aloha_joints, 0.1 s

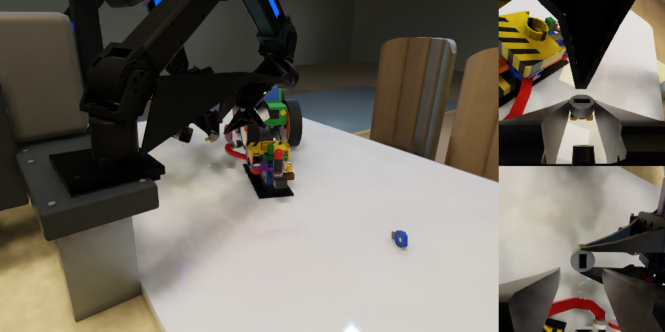R joints 21 143 104 -68 -36 11, 329 -15 145, -46 48 -75, 7 86 51, 40. L joints -14 130 56 5 59 -141, 313 12 121, -7 -87 -50, -88 -18 44, 27. Camera -146 -737 383, 56 74 -37, 79 -61 0
[-0.249, 2.261, 0.977, 0.086, 1.035, -2.470, 0.32, 0.373, 2.504, 1.823, -1.190, -0.620, 0.192, 0.47]

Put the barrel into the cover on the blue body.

[-0.249, 2.264, 0.974, 0.096, 1.034, -2.475, 0.18, 0.383, 2.507, 1.813, -1.177, -0.615, 0.186, 0.47]
